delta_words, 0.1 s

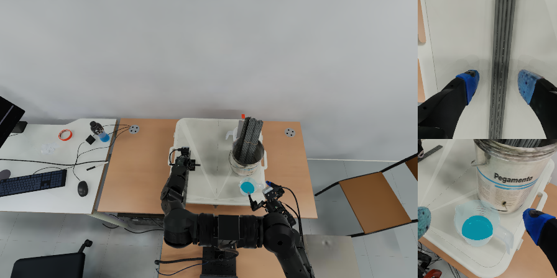R 218 1047 294, -42 40 81, 87 -7 48, 93. L -142 1215 468, 0 96 28, 100 1 -3, 40. Camera 1240, -1 88 47, 100 1 0

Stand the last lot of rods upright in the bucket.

L right 2 down 8 away 2 cw 1 close 1
